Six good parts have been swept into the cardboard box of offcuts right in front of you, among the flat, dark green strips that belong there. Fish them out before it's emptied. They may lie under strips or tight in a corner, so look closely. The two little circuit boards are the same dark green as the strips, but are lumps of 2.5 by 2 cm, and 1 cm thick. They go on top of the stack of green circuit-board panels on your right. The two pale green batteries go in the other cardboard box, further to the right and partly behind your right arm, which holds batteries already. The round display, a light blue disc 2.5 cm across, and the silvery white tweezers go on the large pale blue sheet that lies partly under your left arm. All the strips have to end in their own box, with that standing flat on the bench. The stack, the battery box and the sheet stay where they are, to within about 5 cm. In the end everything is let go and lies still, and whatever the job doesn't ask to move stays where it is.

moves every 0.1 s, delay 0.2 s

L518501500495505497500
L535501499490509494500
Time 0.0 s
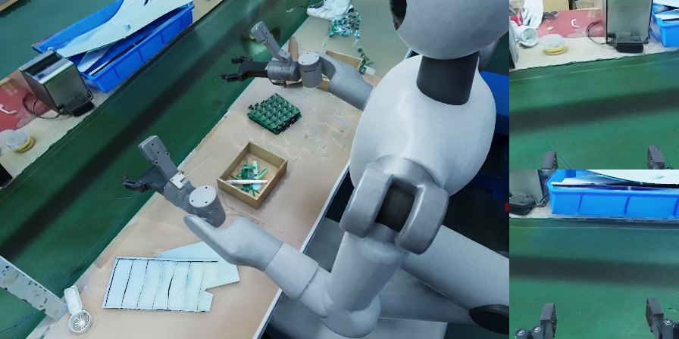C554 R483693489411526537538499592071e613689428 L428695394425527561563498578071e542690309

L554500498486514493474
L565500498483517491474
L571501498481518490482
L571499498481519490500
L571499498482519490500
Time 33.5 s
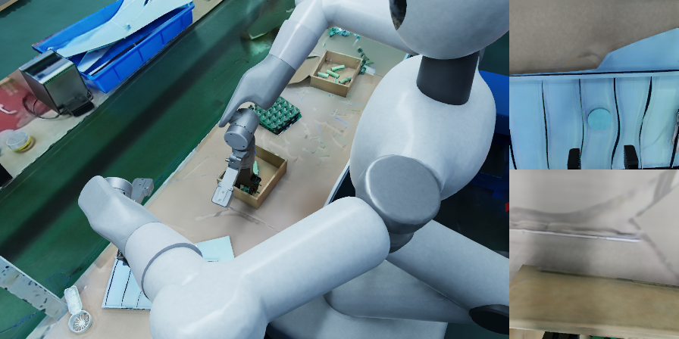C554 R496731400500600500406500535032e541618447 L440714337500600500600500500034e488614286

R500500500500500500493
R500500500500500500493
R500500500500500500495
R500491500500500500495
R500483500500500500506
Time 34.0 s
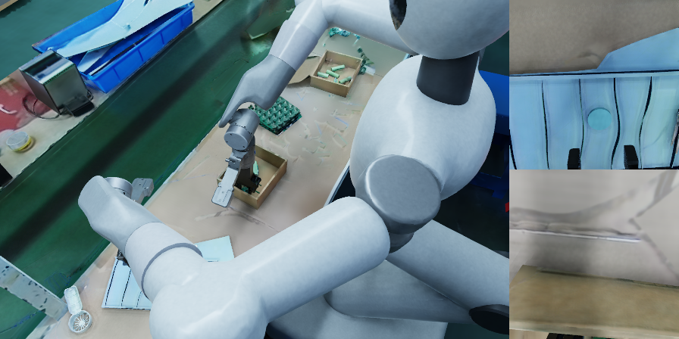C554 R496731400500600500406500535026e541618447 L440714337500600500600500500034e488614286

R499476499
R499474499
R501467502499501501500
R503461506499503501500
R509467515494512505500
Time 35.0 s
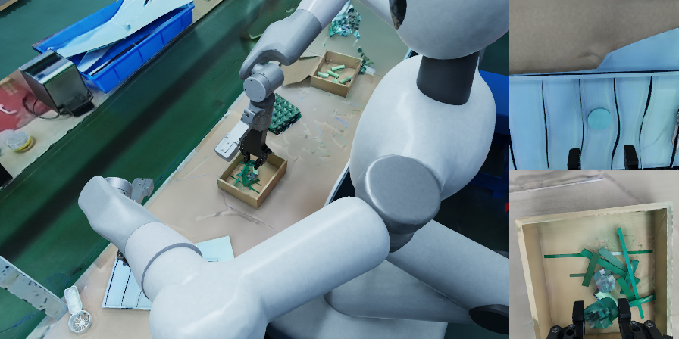C554 R502709408489599489418497557026e558611469 L440714337500600500600500500034e488614286

R513490518494512505500
R506497505498504501500
hold
hold
hold
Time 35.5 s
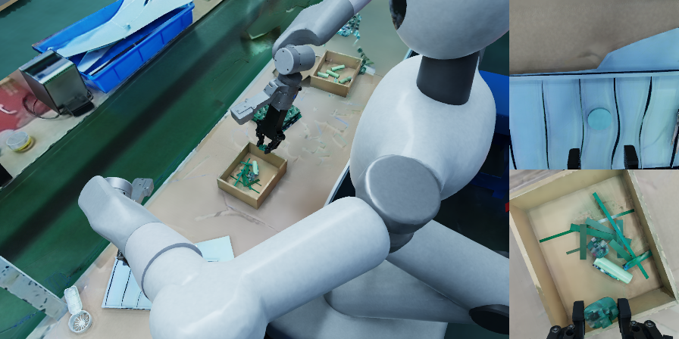C554 R510704417474594479437500578026e581613483 L440714337500600500600500500034e488614286

hold
R501501516502500498500
R503503534503499496500
R504505555506500493500
R505506566507501492500
R504506570508501492500
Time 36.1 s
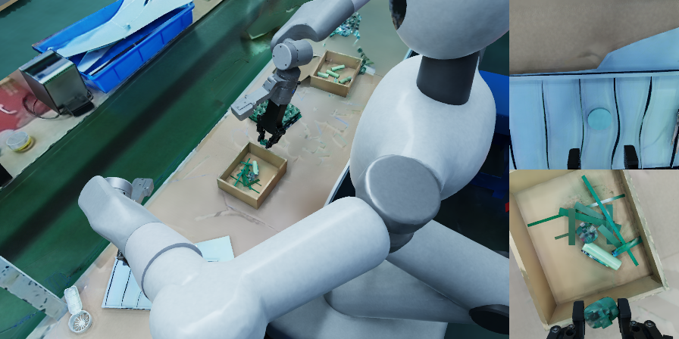C554 R511705425478596481435500576026e583611484 L440714337500600500600500500034e488614286

R506507572508501491500
R506507571508501491500
R505506571508501492500
R504512559507501493500
R504519549506501494500
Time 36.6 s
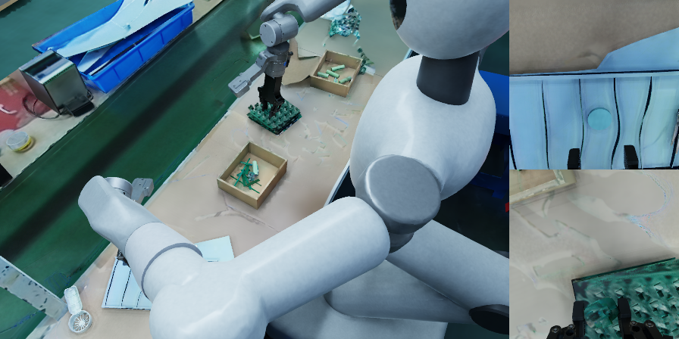C554 R514709460493600493435501576026e586605484 L440714337500600500600500500034e488614286

R503527526503500496500
R503533510e495527503
R502527501e500527504
R503519498
R501508499500500500514
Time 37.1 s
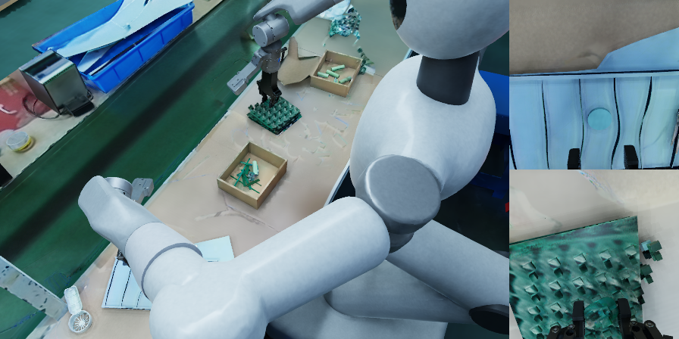C554 R515720476500600501435499576026e581608483 L440714337500600500600500500034e488614286

R501502500500500500511
R500500501500500500507
hold
hold
hold
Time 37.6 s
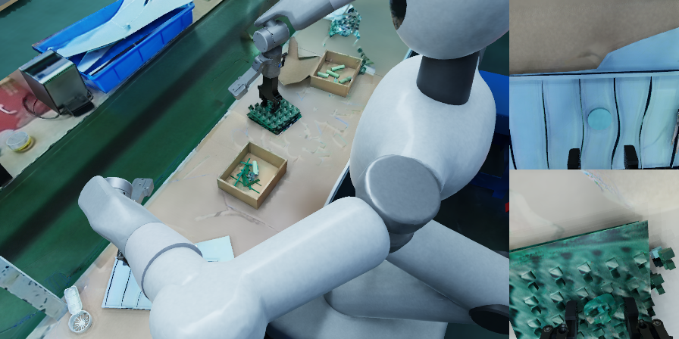C554 R515723476500600500436500576036e581611483 L440714337500600500600500500034e488614286

hold
R499483497
R498466493
R491468470500492501500
R486479448500484501500
R484489433500479500495
R483492431501480500495
R484494430500480500500e465501481
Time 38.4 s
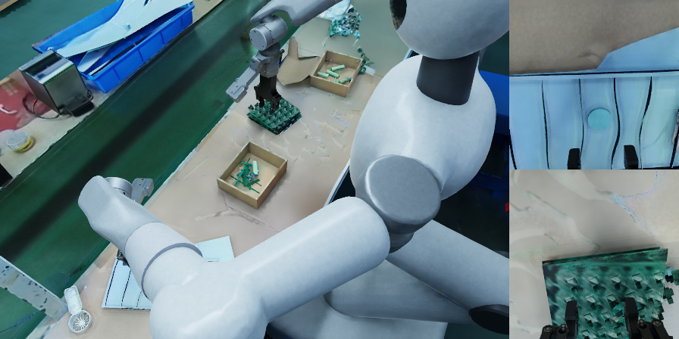C554 R512712461500600500426500567036e578606481 L440714337500600500600500500034e488614286

R485494429500480500500e464502478
R486501430500481500500
R486507430500482500500
R489513442500485500500
R490515452500488500500
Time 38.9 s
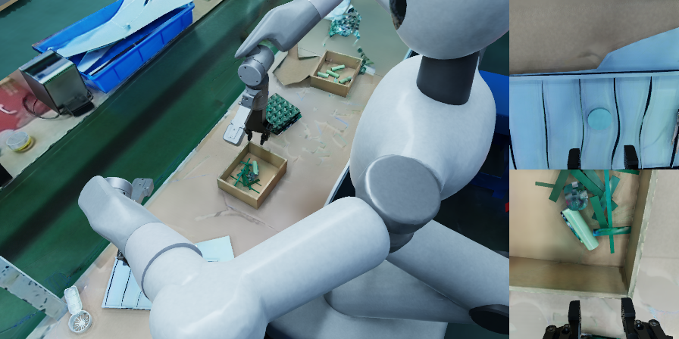C554 R504710426500600500408500538032e561606470 L440714337500600500600500500034e488614286

R495510475500494500500
R498504491
hold
hold
hold
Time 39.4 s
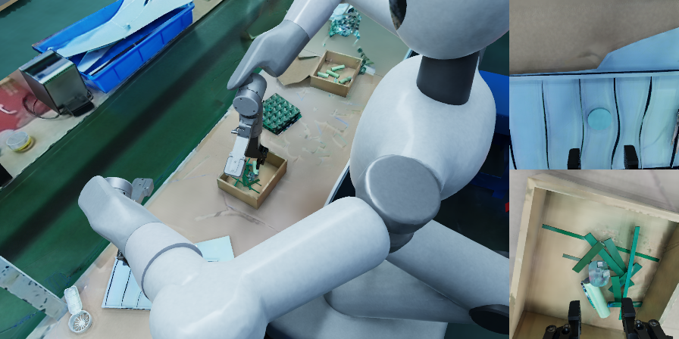C554 R501714411500600500403500525032e550610461 L440714337500600500600500500034e488614286

hold
R500512500
R500524499
R502528499
R502525499
R501521500
R501519499
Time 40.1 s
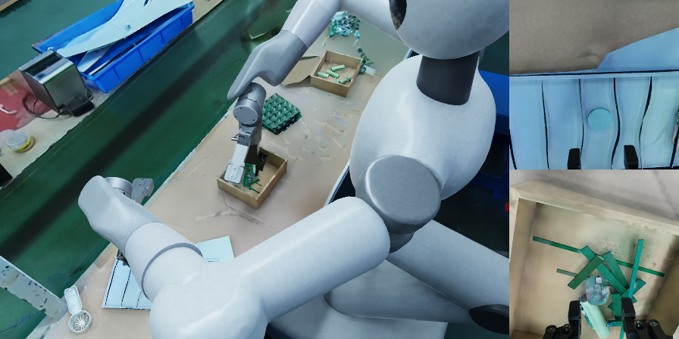C554 R501721411499600500403499525032e549614460 L440714337500600500600500500034e488614286

R501514500
R502509500
R501505500500500500495
R501504500500500500495
R501503500500500499493
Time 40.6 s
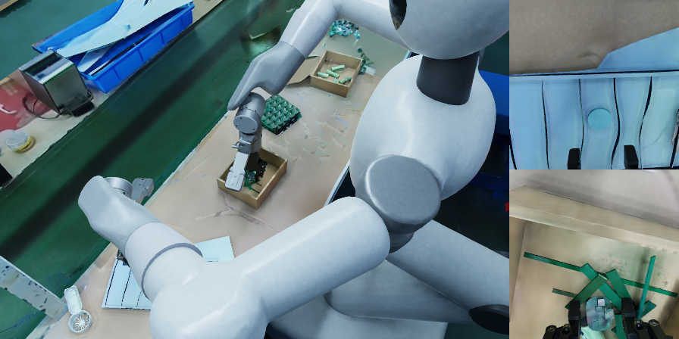C554 R501729411500600500403500525031e548619459 L440714337500600500600500500034e488614286

R502502500500500499493
R502502500500500499493
R502501500500500500493
R501501500500500500493
R501500500500500500493
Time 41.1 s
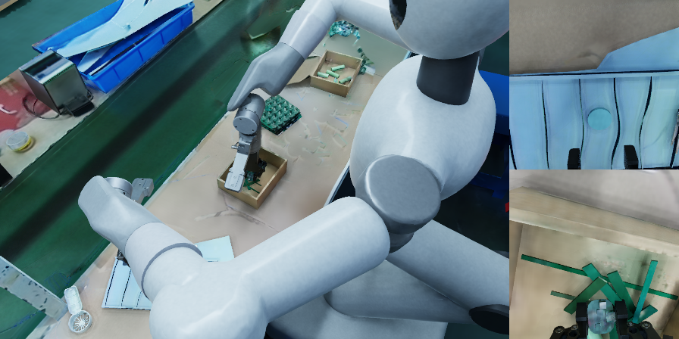C554 R500730411500600500403500526021e548620459 L440714337500600500600500500034e488614286

R501500500500500500495
R500500500500500500495
R501492500500500500506
R500484500
R498479500
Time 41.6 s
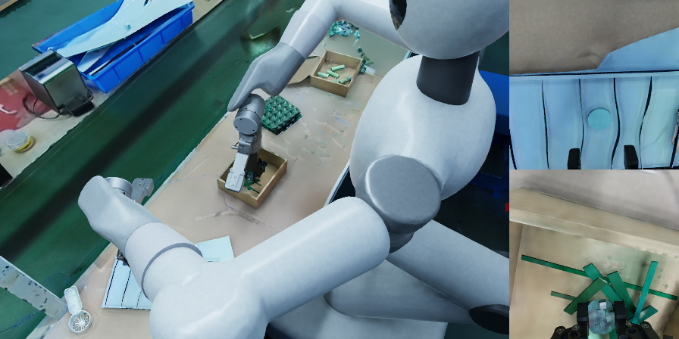C554 R501730411500600500403500525020e548619459 L440714337500600500600500500034e488614286

R497478500
R498472500
R498466500
R499468503498504502500
R502473505496507503500
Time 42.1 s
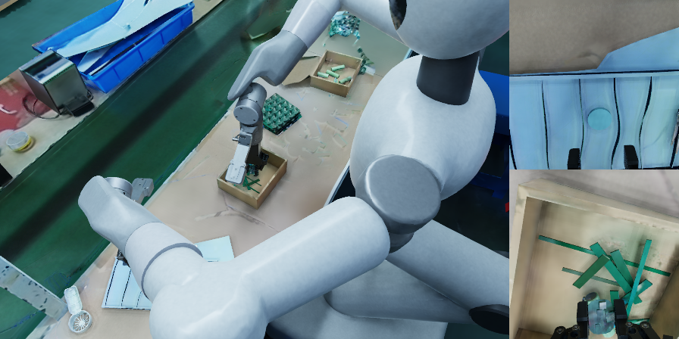C554 R502720411501600500403500525020e550614461 L440714337500600500600500500034e488614286

R506480508492514505500
R507483508488519507500
R511487509487521507500e545514536
R512488508487521507500e547512531
R511488510488521508500
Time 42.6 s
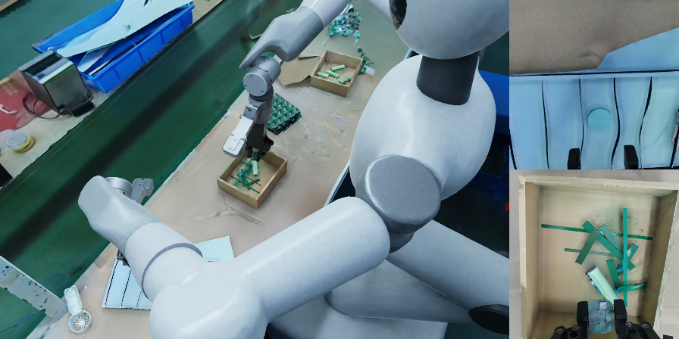C554 R504709414491599488412498547020e563614473 L440714337500600500600500500034e488614286

R512488511487521508500
R509493506492512504500
R503497502498503501500e509497503
R499498499e498494499
R498498501
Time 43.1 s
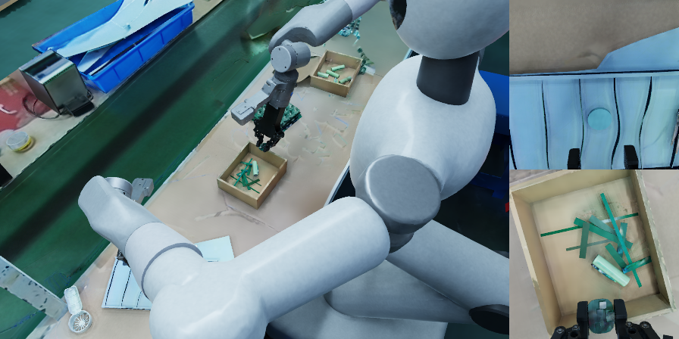C554 R509704418476594476429501571020e584620484 L440714337500600500600500500034e488614286

hold
hold
hold
hold
hold
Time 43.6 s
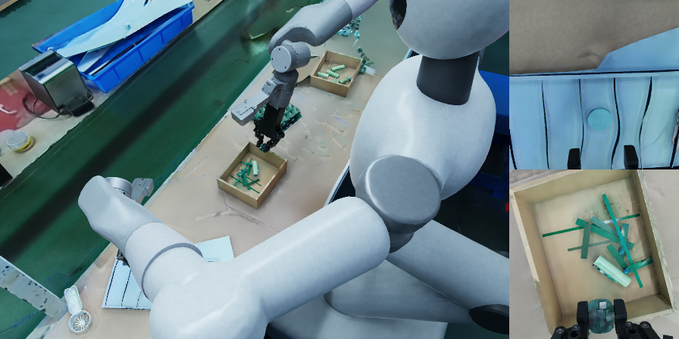C554 R509704418476594476429500571020e584619484 L440714337500600500600500500034e488614286

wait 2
R504502514499503501500
R508503529499505501500
R513506547499508501500
R515506554498509502500
R517507561498510502500
R517507562498510502500
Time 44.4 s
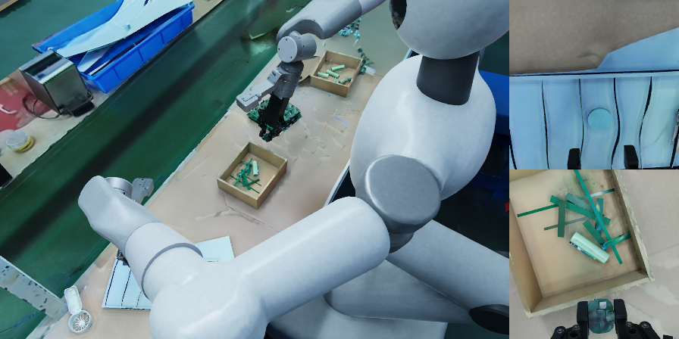C554 R512705431472593476434499575020e595618487 L440714337500600500600500500034e488614286

R517508562498511502500
R517509561498511501500
R513517548499508501500
R509524536500506501500
R508529516499503499500
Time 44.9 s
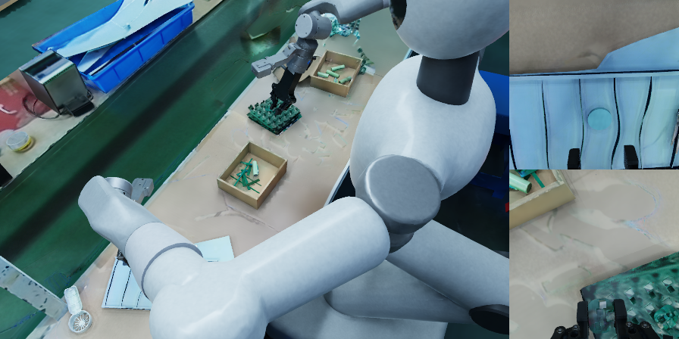C554 R519709460464591478447499585020e615617487 L440714337500600500600500500034e488614286

R506530506
R503524500
R503517500e497510500
R502508500500500499514e501507500
R502503500500500500511
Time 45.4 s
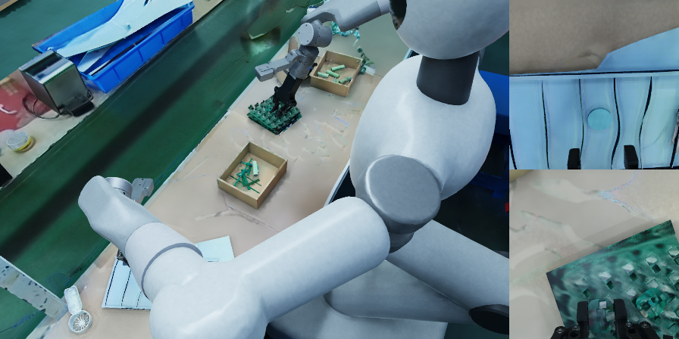C554 R521720466463590479450500586020e615620487 L440714337500600500600500500034e488614286

R501501501500501500507
hold
hold
hold
hold
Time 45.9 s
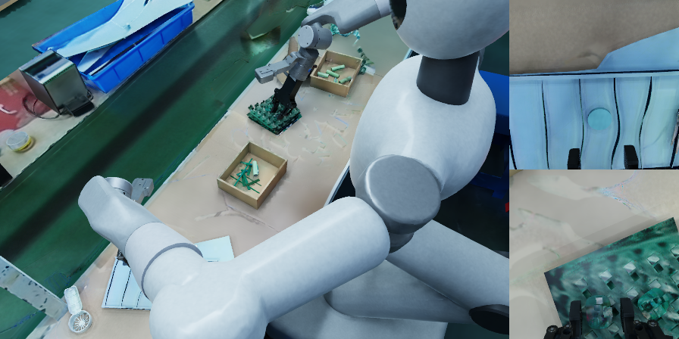C554 R521722466463591479450500587030e615621487 L440714337500600500600500500034e488614286

hold
R500485499
R499470497
R493470489502492499500
R490480482505485498500
R487489472507478497495
R487493467508475495495
R487495465508474494500
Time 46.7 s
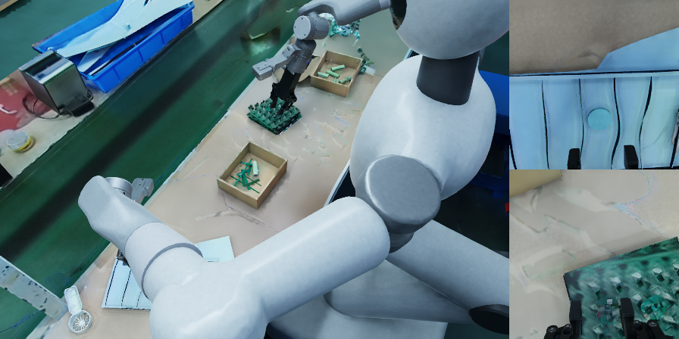C554 R520712461469593479439498579030e612618487 L440714337500600500600500500034e488614286

R486495466509474495500
R486496466509474495500e451494493
R486496465509474494500e449494489
R486498465508474494500
R486499467508474495500
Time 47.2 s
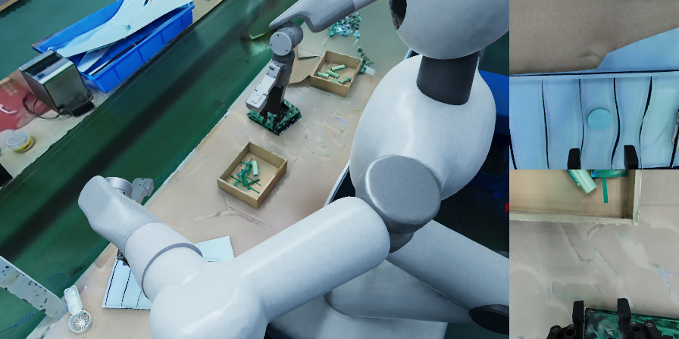C554 R514710444488598483410496543026e589614485 L440714337500600500600500500034e488614286

R486503466508477497500
R485506463508480498500
R486511461508481499500
R485514462507482500500
R492510478504489499500
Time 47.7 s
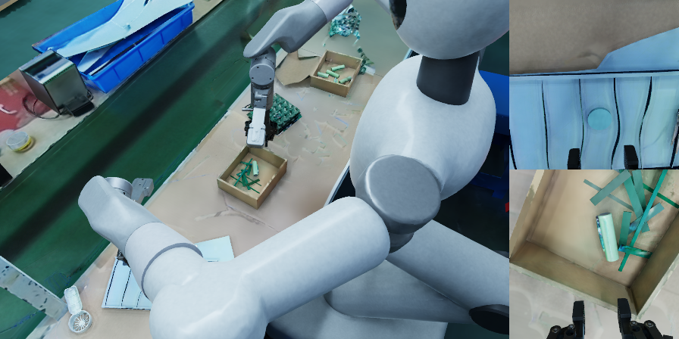C554 R507712426499600495400499503026e566611475 L440714337500600500600500500034e488614286

R499504493502496499500
R500501502
hold
hold
R501513501
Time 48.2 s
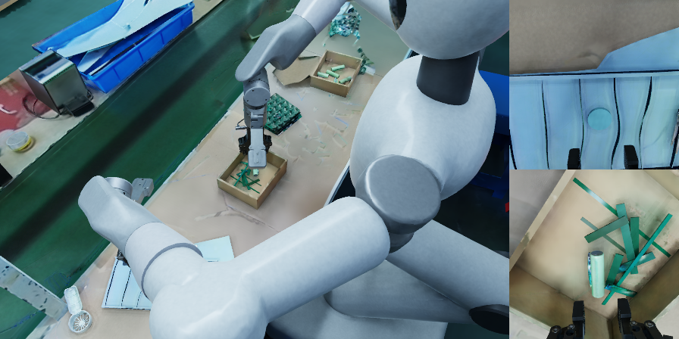C554 R504714418500600500400500490026e556612468 L440714337500600500600500500034e488614286

R501525501
R502529500
R502526500
R501522500
R501521500
R501515500
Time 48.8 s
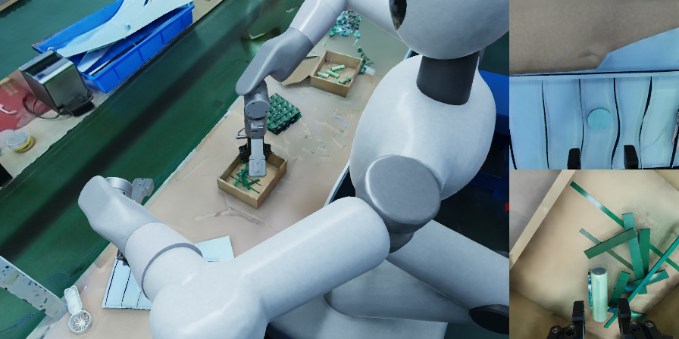C554 R504725419500600500400500490026e554618466 L440714337500600500600500500034e488614286

R501510500
R500506500500500500494
R500504500500500500494
R501503500500500500488
R502503500500500500489
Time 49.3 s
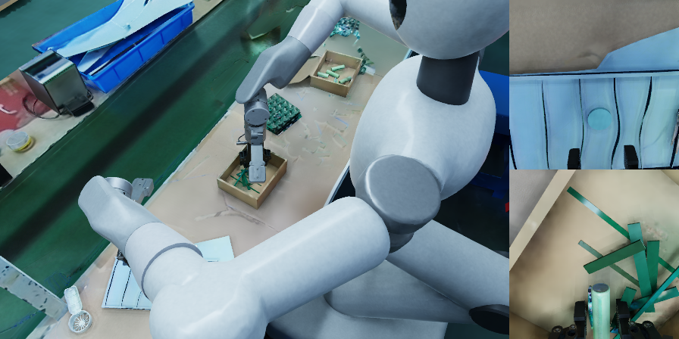C554 R504730419500600500400500490022e554621465 L440714337500600500600500500034e488614286

R502503500500500500491
R501501500500500500493
R501501500500500500495
R501501500500500500495
R501501500500500500504
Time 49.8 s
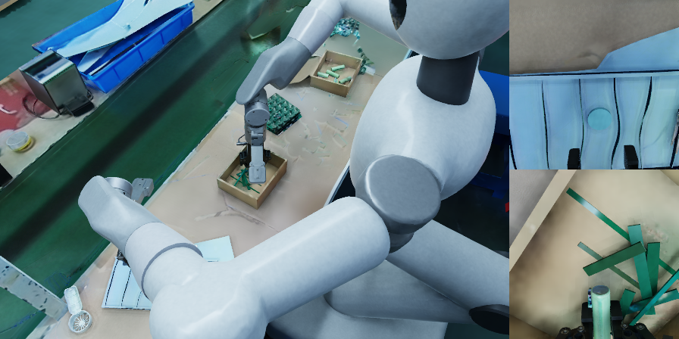C554 R504731419500600500400500490013e554622465 L440714337500600500600500500034e488614286

hold
R503494500
R506488500
R504481500
R499478501
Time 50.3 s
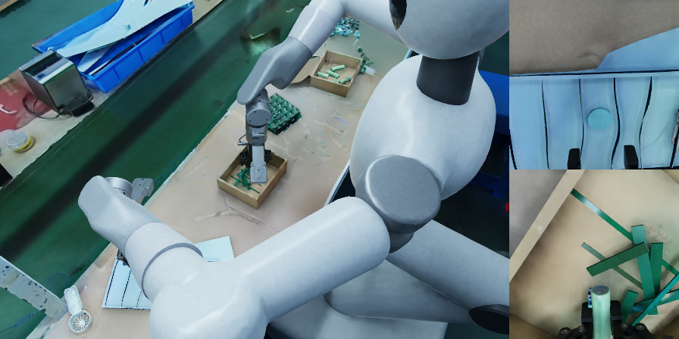C554 R505730418500600500401500490013e554621466 L440714337500600500600500500034e488614286

R497471500
R498466500
R497468501498503501500
R497473502496506501500
R498478502491513502500
